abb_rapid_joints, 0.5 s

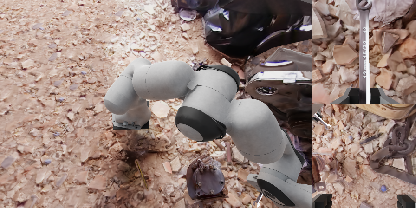R joints 1 -38 0 -159 -1 121 45, 333 -309 349, 2 -1 -100, 1 -100 1, 78. L joints -32 44 -4 -92 5 136 -42, 561 -99 122, 1 0 -100, 75 -66 1, 13. Camera 91 -18 927, 1 41 -91, 100 -3 0
T_ROB_R: MoveAbsJ [0.7,-38.4,-0.3,-158.5,-1.0,121.1,45.4], vmax, fine, tool0;
T_ROB_R: g_MoveTo 78.0;
T_ROB_L: MoveAbsJ [-32.5,44.0,-4.2,-92.0,4.5,136.2,-42.2], vmax, fine, tool0;
T_ROB_L: g_MoveTo 12.6;

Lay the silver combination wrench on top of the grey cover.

T_ROB_L: MoveAbsJ [-33.1,19.7,-7.8,-111.1,10.0,130.5,-22.1], vmax, fine, tool0;
T_ROB_L: g_MoveTo 0.0;
